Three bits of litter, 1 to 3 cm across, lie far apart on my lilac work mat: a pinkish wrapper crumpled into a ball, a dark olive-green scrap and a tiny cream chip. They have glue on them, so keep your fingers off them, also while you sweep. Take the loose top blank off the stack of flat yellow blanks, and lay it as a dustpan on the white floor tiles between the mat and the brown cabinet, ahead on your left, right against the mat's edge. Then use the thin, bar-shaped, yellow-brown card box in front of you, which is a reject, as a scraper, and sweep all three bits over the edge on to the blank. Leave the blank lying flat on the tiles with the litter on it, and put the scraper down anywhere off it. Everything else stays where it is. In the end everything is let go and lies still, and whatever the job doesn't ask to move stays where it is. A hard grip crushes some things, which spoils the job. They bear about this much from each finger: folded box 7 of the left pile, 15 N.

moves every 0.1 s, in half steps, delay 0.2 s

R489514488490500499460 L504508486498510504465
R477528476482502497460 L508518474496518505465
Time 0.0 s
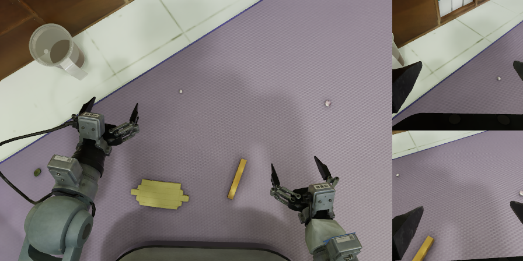C586 R553667246485560579598500518102e581587106 L449659279512554583599499486101e417608130

R456542463470504496460 L511532455493530511472
R441556453463504496470 L514542439490540515490
R428564447457504497482e472550532 L516550427487548517500e393438515
R424570440451506496491e587562604 L518552423485550518500e396438527
R420572440451504496500 L518554423485552518500
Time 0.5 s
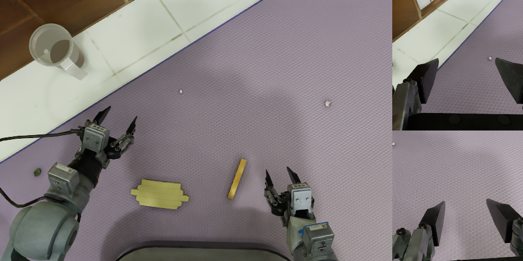C586 R543680235491581558599500514046e581594113 L452666268530561573591506458067e403600131

R421584427446498490500e638576721 L520554422487552517500
R426592423450496489500e559572676 L515554422487552517500
R438592427456496488500e499562623 L518552423485552518500
R456568459480496493500 L517552426488552519500
R469548478495498499500 L518550427487552517500
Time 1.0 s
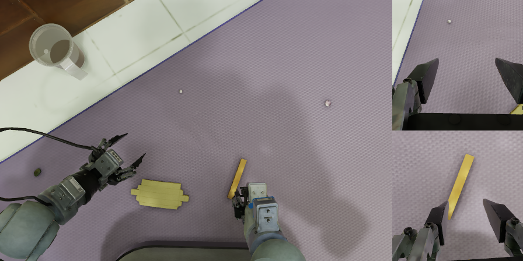C586 R526699219497597524600501509044e595607140 L457679248548575546560510421067e383588141

R487528485e513504534 L518552423487550517500
R495510496e527500542 L517550428487550517500
R506500506 L520552422487552517500
L517552426487552517500
Re523496535 L521556421489542513500
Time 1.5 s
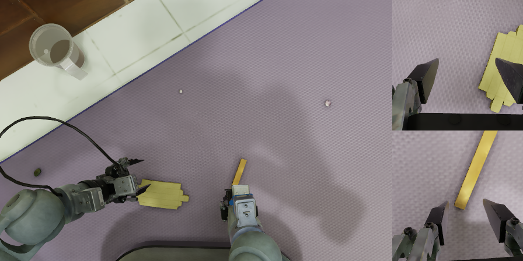C586 R522704216497598521600501509044e595611150 L461692229549586514517506402067e378586154

Re528496549 L524560422492532509500
R503500505 L518552427494520506500
L513542446497508502500
Re515496530 L506524474
Re516496532 L501510486
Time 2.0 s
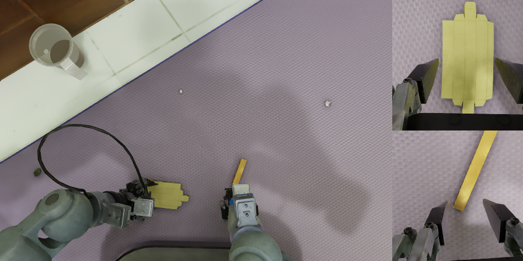C586 R522705217497598522600501510044e598610155 L465704213543590497492501400067e380590159

R504500502
hold
hold
hold
hold
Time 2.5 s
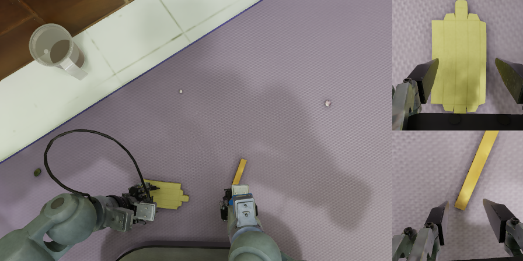C586 R522705216497598521600501510044e600610157 L466705211543590496492500400067e380591159

hold
hold
hold
L499506503
L500510504
L501512506502502499500
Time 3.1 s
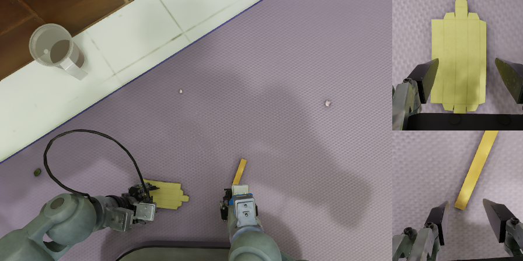C586 R522705216497598521600501510044e600610158 L465706211543590496492500400067e380591159

L502512508
L500514504503502501500
L502512503
L504512502
L503512505
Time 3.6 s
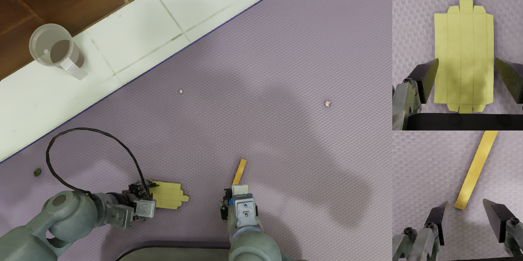C586 R522705216497598521600501510044e600610158 L465709212543590498491502400067e381593159

L503512505502502499500
L503510501
L503508498
L502508499
L503508498
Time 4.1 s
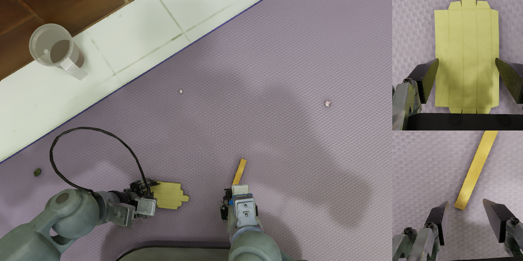C586 R522705216497598521600501510044e600610158 L465711213543590498490503401067e382594160

L502508499
L500500500
hold
hold
hold
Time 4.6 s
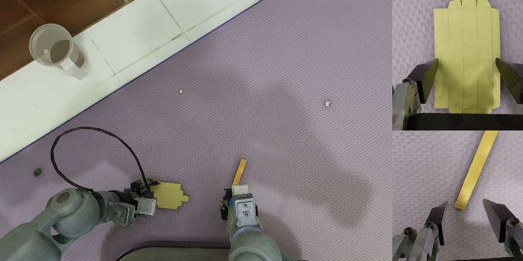C586 R522705216497598521600501510044e600610158 L465712213544590498490503401067e383594160

R500512500 L502498499496500500520
R500524500 L506498499492500502520
R498534501500502500500 L507506500496500500516
R495538503e496506530 L507512500499500498505
R494536501500502500500e498506533 L500512496
R499530503 L501504497
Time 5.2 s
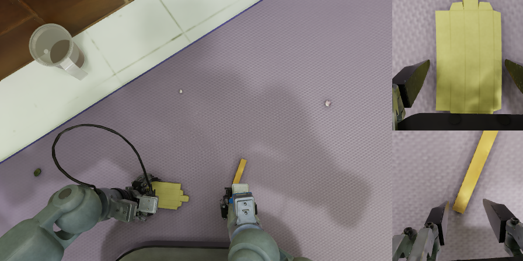C586 R522711216497598521600501508044e599610159 L465713214543590496490500400087e384595161

R498518501
R496506500
R494500501
R494498501
R494498501
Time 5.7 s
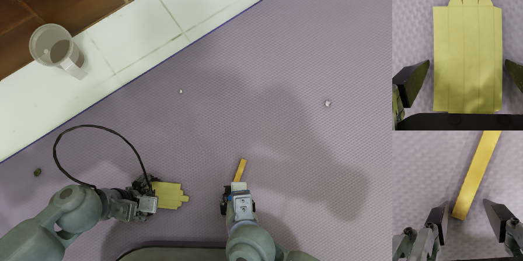C586 R522715216498598521600500508044e599611163 L465713213543590496490500401087e384596161

R494498501
R496498500
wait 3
R500500500500502500495 L500502504
R500500500500502500495 L502502511
R502500499500500500491 L502500515
R503502501500500500491e507498517 L502500515
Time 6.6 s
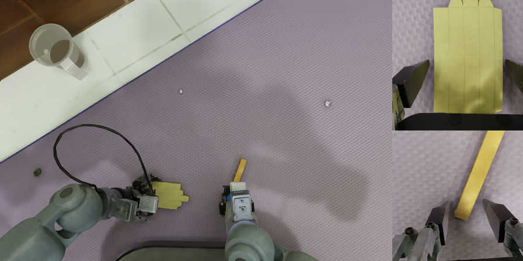C586 R521714217498598521600501508040e599611163 L466713214543590495490500401087e384596161

R503502501500500500491e507498517 L501500509
R504500502499500498491
R502500499499500498491
R499500498500500500491
R499500498500500500491
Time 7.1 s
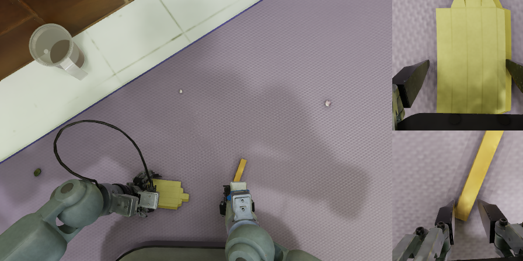C586 R522714217498598521600500507026e600611164 L466713216543590495490500401087e385597162

R500500500500500500491
R500500500500500500493
hold
hold
hold
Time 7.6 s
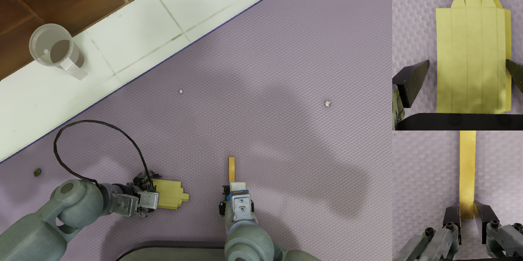C586 R522714216498598521600501508017e599611164 L466713216543590495490500401087e385597162

R501500502500500500507
L500500500500500500495
L499500498500500500495
L499500498500500500491
L500500500500500500491
L501500502501500502491
L500500504501500502492
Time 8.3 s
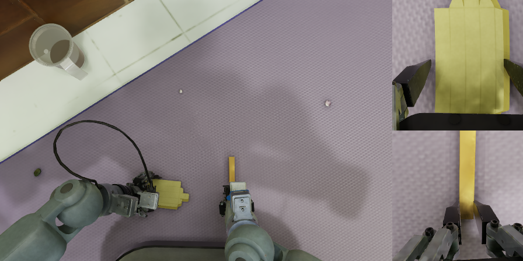C586 R522714217498598521600500508017e600611164 L466713215543590495490499401080e385597162

L500502504502500499494
L501502506502500499495
L499502505501500502495
L499502505501500502495
L499502505503500501505
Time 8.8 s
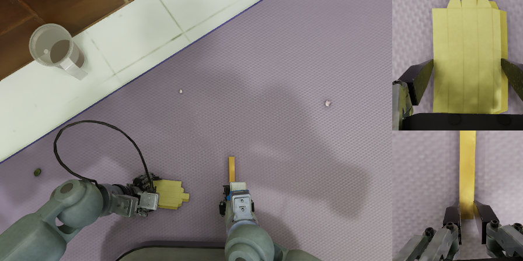C586 R522714217498598521600500508017e600611164 L466713215543590494489499401077e385597162

L499502505
L499502505
L499502505
L499502505
R502478499 L498484508
R503454501 L496468514
R534446522501504502500 L493468541500490500500
R563454542501508502500 L492480567500484500500
R601476564502514499500 L487490598503478501500
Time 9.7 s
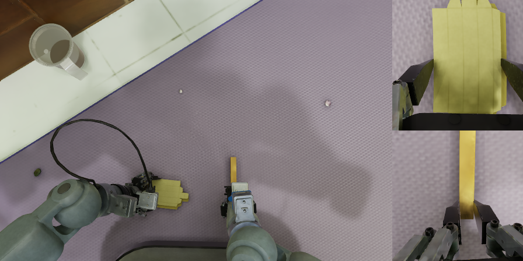C586 R524708217497598520600501507017e604608165 L465709217543590495492498400077e384597164

R609490574503514501500e562450527 L482496609503474501500
R622498580502514499500e561446530 L478500626503468501500
R625500581502516496500 L476500636503466501500
R622500580502516496500 L475498641503466501500
R623502574502514499500 L473498642502464499500
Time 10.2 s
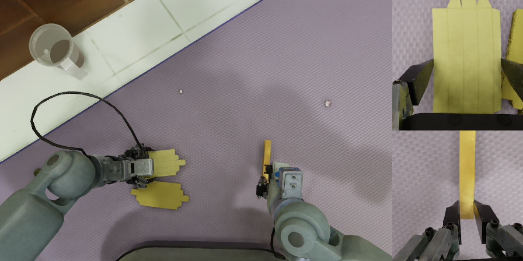C586 R551705234500598521600501495017e617597169 L462708244543590506515499401077e390602170

R624502576502514499500 L473500642500464500500
R629502576501516497500 L470500641501464502500
R624502576501516497500e524466530 L469498642503468501500
R627502577501516497500e522468534 L464500638503470501500
R619502570501514497500 L453504635500476500500
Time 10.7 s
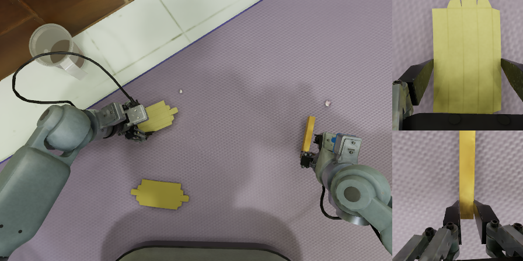C586 R580706251502598521598502482017e624588174 L457708277539590518543500410077e400608186

R609504562501512497500 L447506629500482500500
R583502549499510498500 L439508615501488502500
R565502537499508498500 L441510598499494503500
R532500519e508482523 L448512578
R510502506e509480520 L454508568
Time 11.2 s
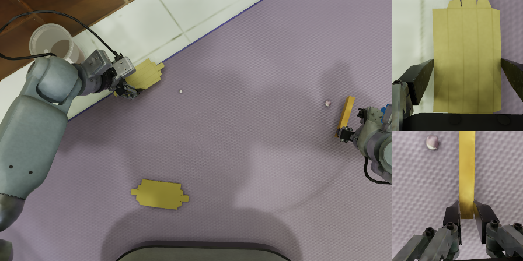C586 R603706265505598520596500473017e627583179 L446710307537590524554500416077e411606207

L463508549
L469508538
L481506520
Re504492507 L490502506
Re504492507 L496502498
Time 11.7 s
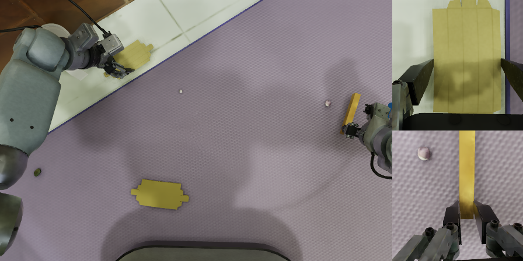C586 R604707266505598520596500473017e628581182 L439711319536590524555500416077e418600223

hold
hold
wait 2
L502512496
L505522493500502500500
L505524493
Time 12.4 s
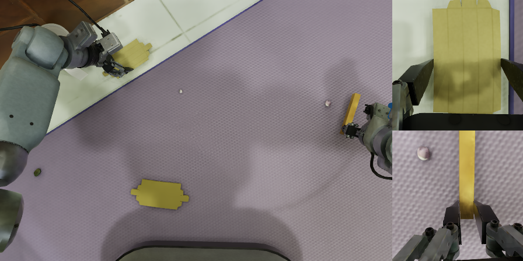C586 R604707266506598520596500473017e628580183 L438711319536590524555500416077e419599224

L502518499
L499508503
hold
hold
hold
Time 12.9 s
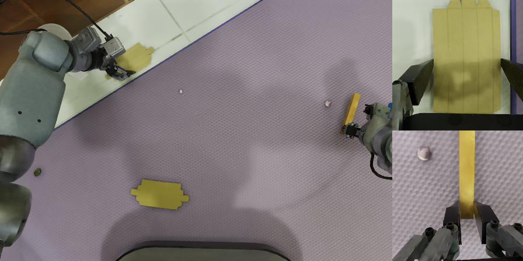C586 R604707266506598520596500472017e628580183 L439715318536590523554500416077e422598226

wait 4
L502500499500500500514
L502498499500500500513
R492518502 L500498500500500500511
R486536503
R461542508e478526526 L501480495
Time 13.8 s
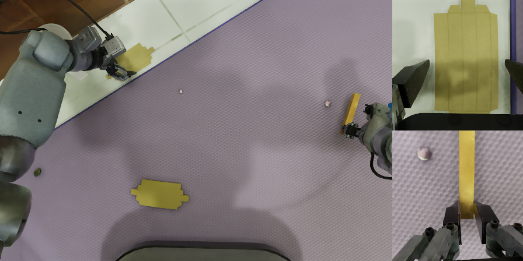C586 R605708266506598520596500472017e627582184 L439715318536590523554500416089e420599225

R447534512e476528530 L505458493
R423516523 L512438481502498496500
R407506526 L524426470506496494500
R395500530 L530440432509490492500
R395500530 L538454402512482489500
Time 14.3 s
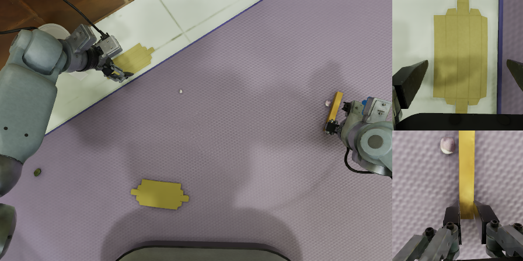C586 R591714270506598520596499472017e621589190 L439705314536590524557499418090e412603211

R399500528501496502500 L535472376511474487500
R399500528e456528539 L530472375511468487500
R402500526500494500500e455526542 L512478389507460492500
R400500527500492500500 L498482404504454495500
R399500525500492500500 L490486423502450496500
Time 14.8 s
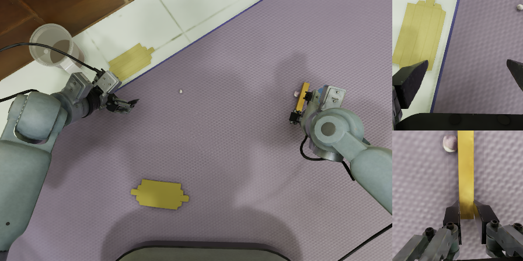C586 R566714277505598520597500474016e610598198 L444699288534585541577500436090e404611174

R400500523500490500500 L484490428501450497500
R401500520500488500500 L478492437502450499500
R403500519500488500500 L474494439500450500500
R402500517500488500500 L477498435497452502500e484474444
R401500516500486500500 L484498436497456502500e537494435
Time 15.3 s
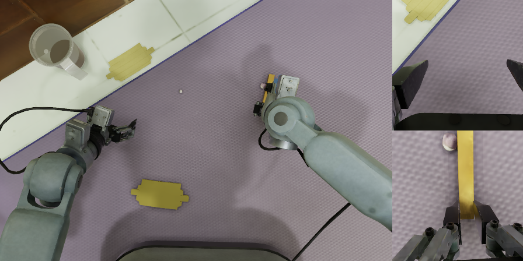C586 R541714282503598521598501482016e596604207 L438697272513583554598499478090e414614146

R401500513500484500500e441504545 L491498440499458498500
R400500511499484498500e439500546 L483496450499460498500
R402498510501482497500 L484494463499468498500e529496467
R399498505500480500500 L488496475500476500500e501492481
R403502500500478500500 L494496490501490502500
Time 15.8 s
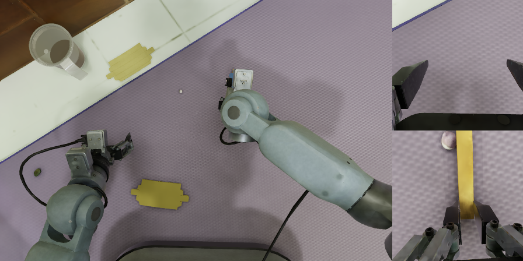C586 R516714286500598521600501495016e581606217 L434697258493585553599499514090e420612134

R401502499500476500500 L506498494
R399500493500474500500e436484541 L503498498e466490508
R402500489500474500500e437480543 Le454488512
R405500487501472497500
R406500480501470497500 L504498502
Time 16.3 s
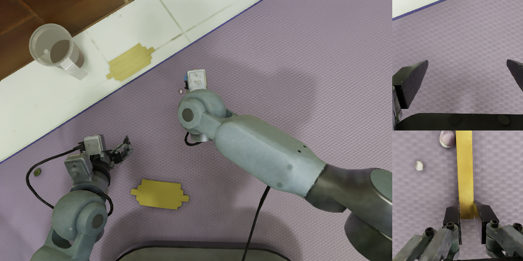C586 R491714285495598521599502516016e565605224 L433697257489584553598500519090e417610133

R422500480502472499500 Le462488515
R442500483500478500500e460478527 L497498502e449484520
R484502496499488498500e487474530 L500498500
R513500511 L505500497
R531502514 L501502497e459486517
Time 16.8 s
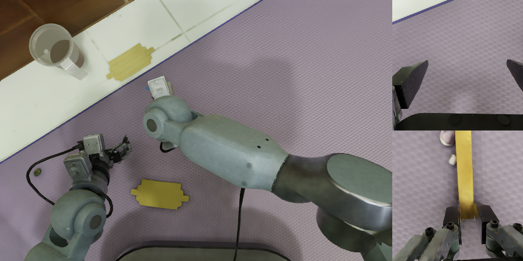C586 R474714281491598519594502535016e555602230 L433697258490584553598500518090e411608136

R532502512 L498502497e450482522
R516502504e512486514
R507500500e503486514
hold
hold
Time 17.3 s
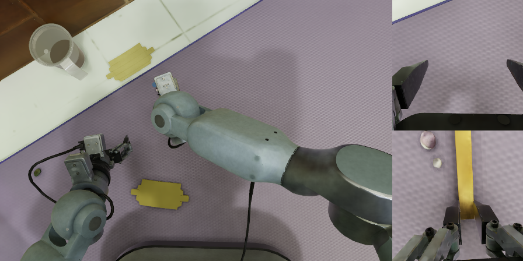C586 R480714283492598520594501535016e557599233 L433697257490584553598500518090e406607138

hold
hold
hold
hold
hold
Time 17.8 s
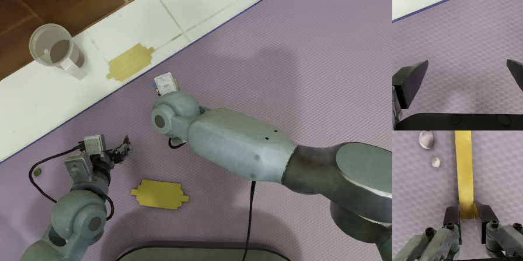C586 R480714283492598520594501535016e557598234 L433697257490584553598500519090e405607138

hold
R500500500500500500519 L500500500500500500495
R500500500500500500519 L500500500500500500495
R500500500500500500515 L500498500500500500491e473490513
R500498500500500500505e499484514 L500498500500500500491e467486519
R500476500e510476522 L501496502501502502491
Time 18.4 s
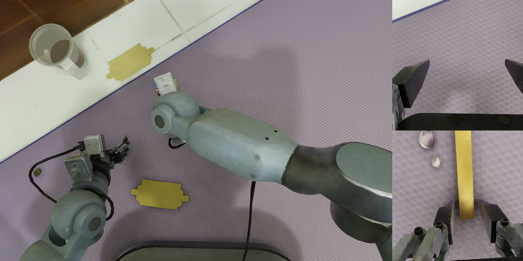C586 R480714283492598520594501535034e558598234 L433697257490584553598500519084e405606139

R500450504 L504498500500502500491
R515428505503502501500 L501500497499500498491
R528418505504504502500 L499498498500500500491e469486518
R569430511509508504500 L515500510500498500491e483500531
R598446513513512506500e617464495 L535502521498496501491
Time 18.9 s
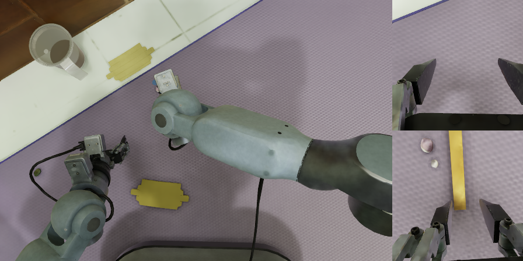C586 R485703284493598521594499534035e567593236 L433697257490584553598500519070e403607142

R625462513513514506500e627464480 L566506534496492498491
R624464512514512504500 L582508543496490498491e554550559
R623464510514514504500 L598508554496488498491e568554574
R621464509513514506500 L606508559496488498491
R613468509513512506500 L613510560495488496491
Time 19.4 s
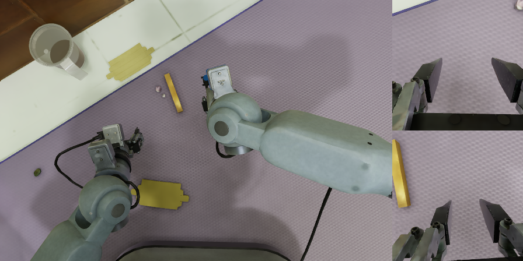C586 R515692289494594535598499522035e594585231 L449697266486586550597501526056e413614153

R603472508512512505500e581478440 L607512558495488499491
R573480502506510503500e556488449 L594518555496490500494e565520597
R553486500505508504500 L583522549496490500500e544508597
R521492500 L550526536497496502500
R507500496 L539528524
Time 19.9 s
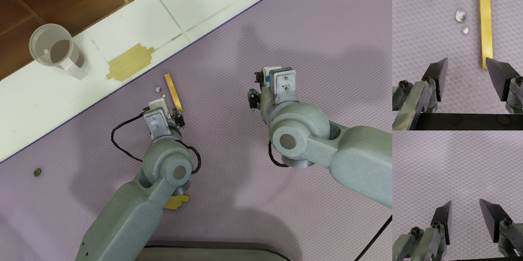C586 R538685292494590544599500513035e612579220 L475700280483587545593500536045e433623171

R495502496 L508522507
R495502496 L498510501e487496521
R496502498 L493504500e481496515
R498502497 L490502499
L494504497
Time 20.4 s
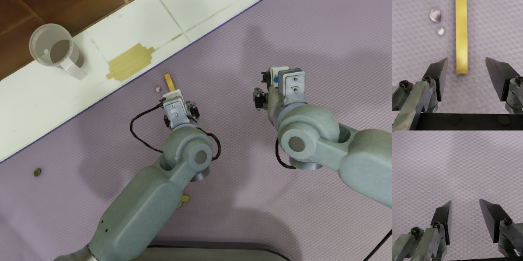C586 R540685292494589545599500513035e614579218 L480703283484588545594499535045e437623179

L494504497
L494502497
L496500498
L498500501
hold
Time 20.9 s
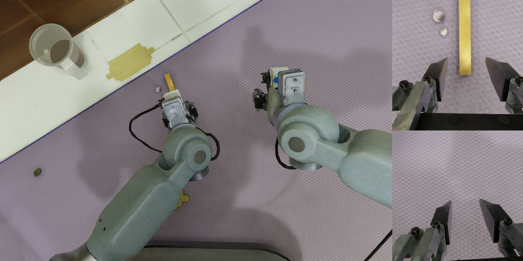C586 R539686291494589544599501512035e614579218 L479704283483588544593500536045e435623180

hold
hold
hold
L500514500500500500495
L500526500500500500495
L499536498500500500491
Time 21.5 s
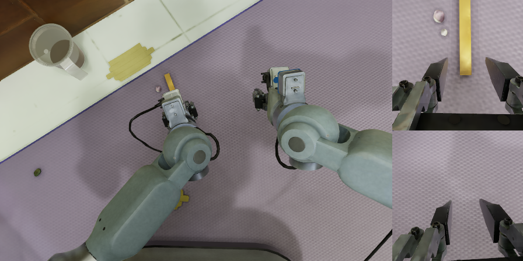C586 R539685291494589544599501512035e614578218 L480704283483588545593499536044e435623181

L500538500500500500491e486494524
L499536498499500503491e483494531
L495530503500502504495
L501518502
L500508500
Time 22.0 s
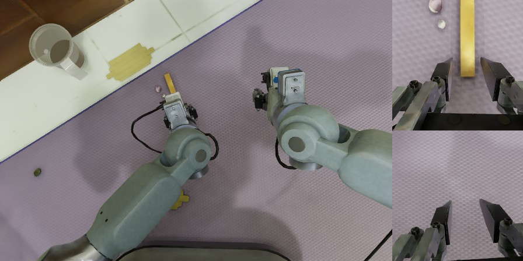C586 R539685291494589544599501512035e614578218 L479713283483588545593500536031e434622184

hold
hold
hold
L503498501502500499495
L502498499500500500495
L501500497499500498492
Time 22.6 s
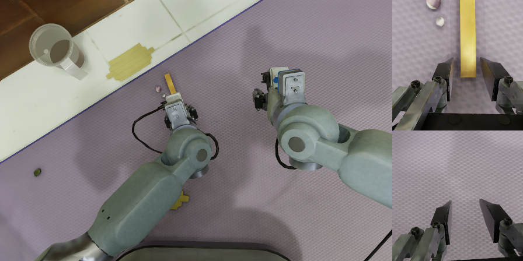C586 R539685291494589544599501512035e614578218 L479714283483588545593500536030e434622185

L502500499499500498492
L498500501500500500492
L497500499500500500492
L497500499500500500493
L498500501500500500495
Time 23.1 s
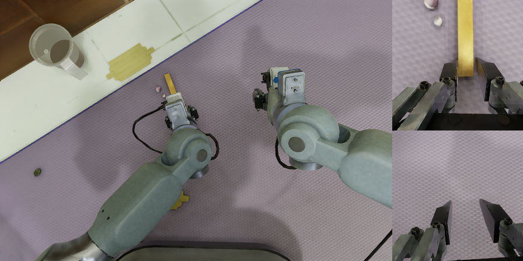C586 R539685291494589544599501512035e614578218 L480714283483588545594500535018e434622185

hold
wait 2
L500476500500500500507
L497454499
L468446481502498499500
L439452459
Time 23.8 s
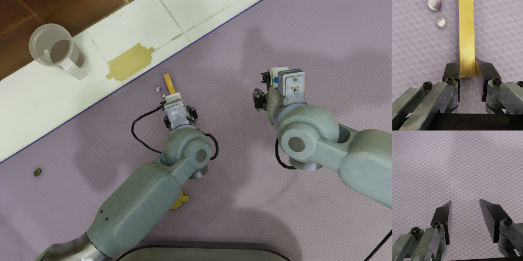C586 R539685291494589544599501512035e614578218 L479710283483588544594501535016e430621182

L407476434500494500500e410482439
L398490427502494499500e407474431
L389498423500494500500
L391500419499494498500
L391498422500494500500
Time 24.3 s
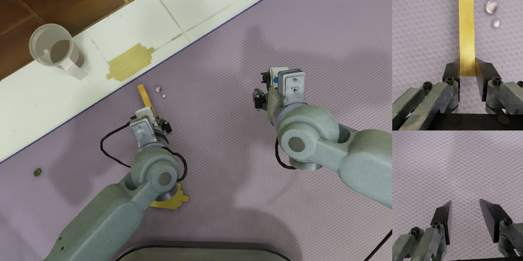C586 R539685291494589544599501512035e614578218 L456704268481588544592500540016e412616170

L388500421500494500500
L390502420500494500500
L385500421500492500500e437434426
L389502419500492500500e443430429
L386502418498492501500
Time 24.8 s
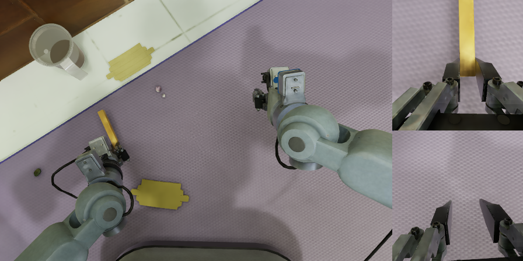C586 R539685291494589544599501512035e614578218 L428705250479588543589500545016e392601153

L384502419498494501500
L384500422500494500500
L383502417498494501500
L383504417497494502500e466420464
L381504416499494503500e472426468
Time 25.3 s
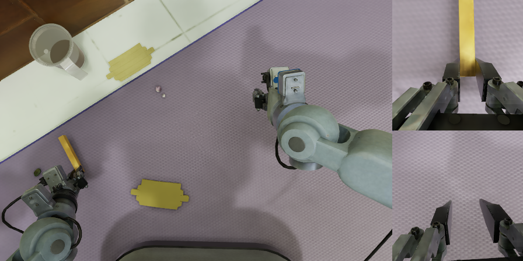C586 R539685291494589544599501512035e614578218 L400705231477588542587499550016e379582141

L378504416499492503500
L384506419497494502500
L395504429497494502500
L417502444
L438502457
